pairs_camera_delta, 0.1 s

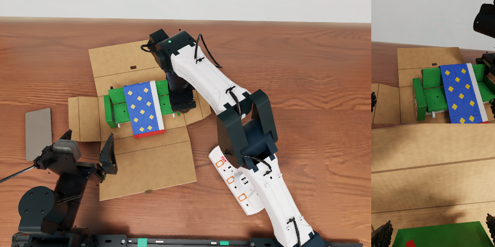R -11 -77 794, 6 36 93, 16 92 -36, 86. L -220 34 595, 15 -86 49, 99 9 -14, 103. Camera 750, -1 -39 -92

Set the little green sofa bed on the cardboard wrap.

R: position x=+2 y=+6 z=+7 rotation rx=-0.8 ry=-0.6 rz=+0.2 grip=-41 | L: rotation rx=+0.1 ry=+0.0 rz=+0.0
